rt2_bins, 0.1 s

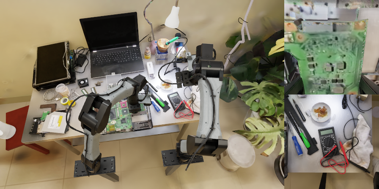R 273 -269 318, 46 0 -89, 3 -100 1, 98. L 296 -3 54, 1 1 -100, -100 -8 -1, 60. Camera -165 -22 972, 51 -3 -86, -11 -99 -2

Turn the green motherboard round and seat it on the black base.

0 128 128 128 128 128 128 0 128 128 128 128 128 128 204
